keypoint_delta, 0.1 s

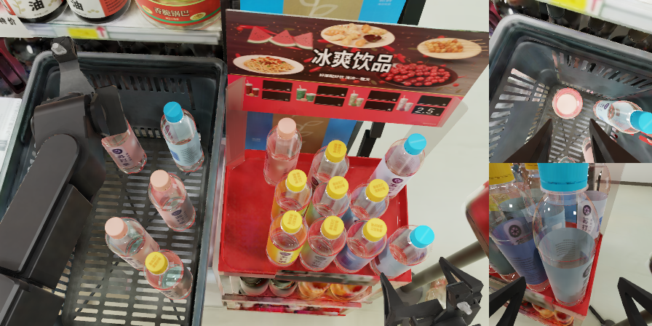R 271 759 138, -24 34 91, 97 1 25, 99. L -225 631 359, -10 82 57, 97 -4 24, 39. Camera 870, 0 92 40, 100 0 0

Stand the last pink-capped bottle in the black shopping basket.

R500500500504500501496500499 L522460484511493506500492513
